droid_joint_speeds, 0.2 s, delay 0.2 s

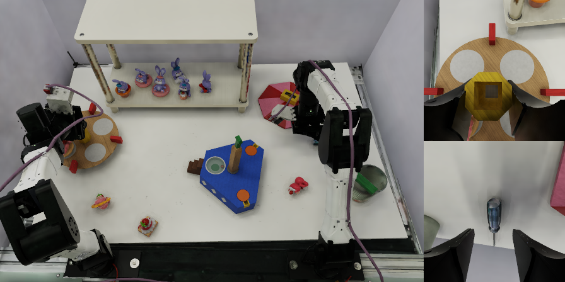R joints 5 132 115 -84 7 -85, 404 -330 64, -16 -13 -98, 99 -1 -16, 50. L joints 26 79 47 2 26 17, 382 420 143, 89 -5 -45, -8 -100 -5, 40. Camera -178 -6 942, 53 1 -85, 1 -100 -1

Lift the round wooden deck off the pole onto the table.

[0.00, 0.00, 0.00, 0.00, 0.00, 0.00, 0.40, -0.01, -0.01, -0.02, 0.00, -0.02, 0.00, 0.64]
